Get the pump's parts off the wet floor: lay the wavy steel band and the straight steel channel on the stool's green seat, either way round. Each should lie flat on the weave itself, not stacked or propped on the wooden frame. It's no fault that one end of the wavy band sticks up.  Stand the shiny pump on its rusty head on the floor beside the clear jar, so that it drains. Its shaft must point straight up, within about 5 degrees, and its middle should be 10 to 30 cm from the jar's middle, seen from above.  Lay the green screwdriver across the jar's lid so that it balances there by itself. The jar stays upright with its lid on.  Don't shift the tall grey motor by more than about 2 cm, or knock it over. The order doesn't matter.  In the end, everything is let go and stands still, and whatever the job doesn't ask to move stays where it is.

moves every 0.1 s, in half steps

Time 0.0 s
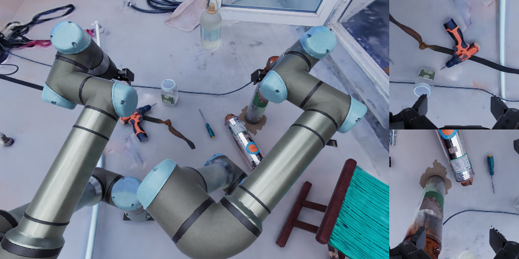C558 R572643392497589546400497498087 L430644391499589545400499500088

R490516502
R480532502
R460560504500500500494
R450576506500500500494
R435600509500500500485
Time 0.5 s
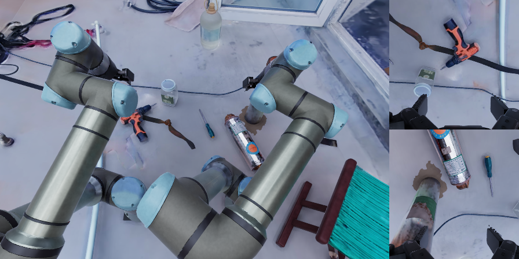C558 R565655394497589546400497498081 L430644391499589545400499500088

R427612511500500500490
R420622510492494500482
R422624508483488497490
R422626508473480495483
R424626506468478494492
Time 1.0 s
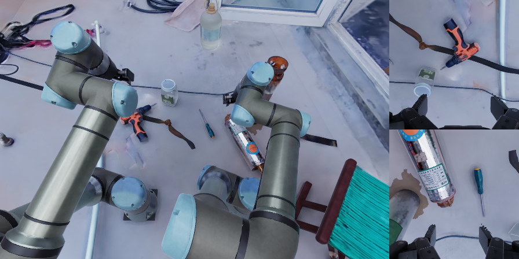C558 R548683396495593535400498490059 L430644391499589545400499500088

R426628505466476495492
R427628505466476493500
R429630502465476491500
R433630502465476489500
R445620501474480491500
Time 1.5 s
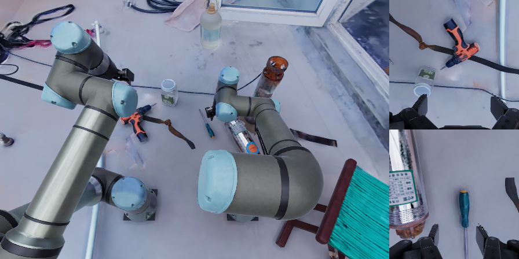C558 R532712396497600508404499472055 L430644391499589545400499500088

R453610501478484492500
R471584498489492496500
R482568493493496497500
R495534497
R497516496
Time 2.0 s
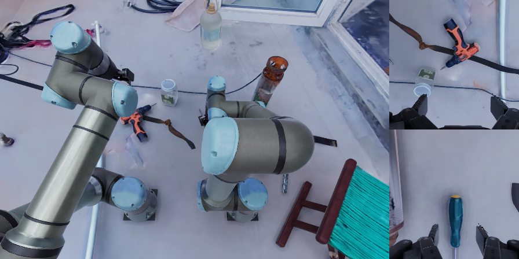C558 R526728396500600500406500467055 L430644391499589545400499500088

hold
hold
R503520493
R505542485
R507556484
R504554491500498500500
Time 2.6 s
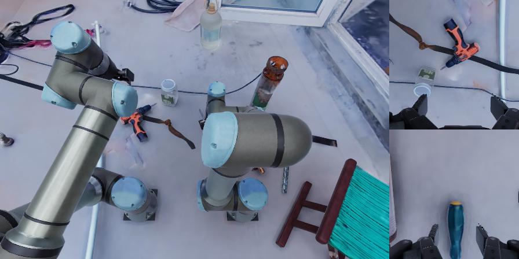C558 R527734394500600500406500467055 L430644391499589545400499500088

R504544497
R502538498
R502522498498500500460
R500510500498500500460
R500502500500500500460
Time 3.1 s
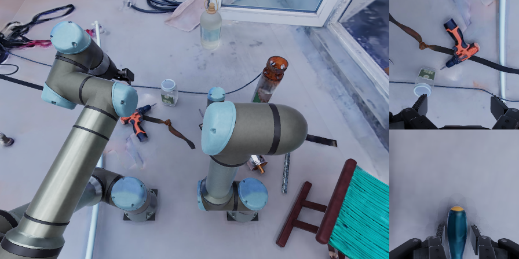C558 R527741393500600500406499466033 L430644391499589545400499500088

R500500502500500500461
R500500500500500500473
R500500500500500498473
R500500500500500500473
hold
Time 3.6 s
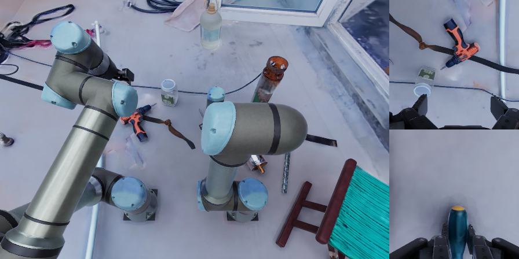C558 R527741393500600500406500466027 L430644391499589545400499500088

hold
hold
hold
R498478502
R498454502
R484420524502502500490
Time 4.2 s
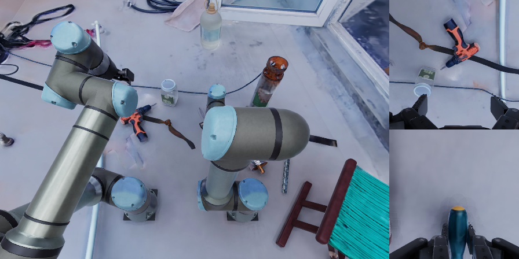C558 R527736394500600499406499466027 L430644391499589545400499500088

R470402541502504500490
R446396572502520500490
R432404587500534500490
R417414605500548500490
R416422607500552500490
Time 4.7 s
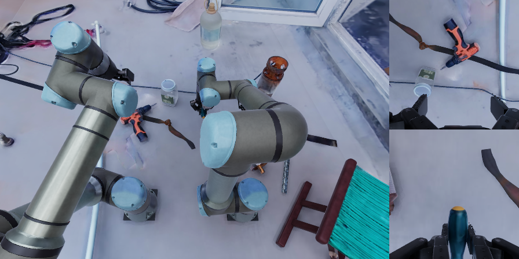C558 R515716409500600500401500484027 L430644391499589545400499500088

R415428612500554500490
R415432612500554500490
R413434612500554500490
R411436612500554500490
R417442605500544500490
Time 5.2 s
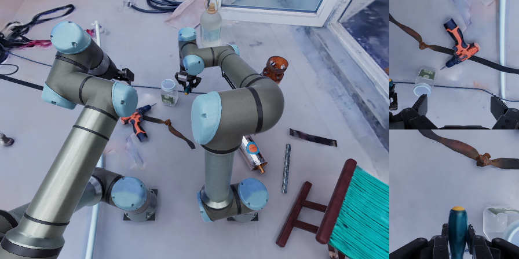C558 R493699438500600500405500531027 L430644391499589545400499500088

R426448595500534498490
R445460569500518498490
R458468552500510500490
R479486525
R490494510
